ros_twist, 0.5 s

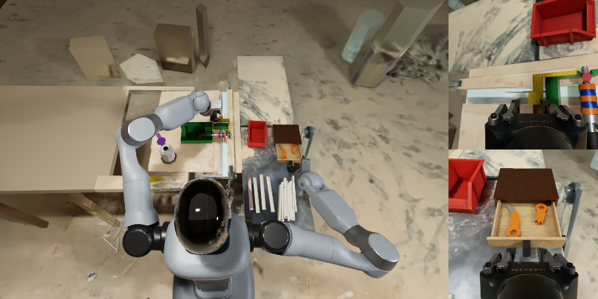R 445 -439 26, 69 -2 -72, -2 -100 0, 39. L 689 -46 134, 39 -34 -86, -91 -1 -42, 36. Camera -161 -40 1215, 51 -2 -86, -2 -100 2

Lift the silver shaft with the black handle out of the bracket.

right_twist: {linear: {x: 0.000, y: 0.000, z: 0.000}, angular: {x: 0.00, y: 0.00, z: 0.00}}
right_gripper: {position: 0.040}
left_twist: {linear: {x: -0.060, y: 0.085, z: 0.020}, angular: {x: 0.01, y: 0.13, z: 0.01}}
left_gripper: {position: 0.036}
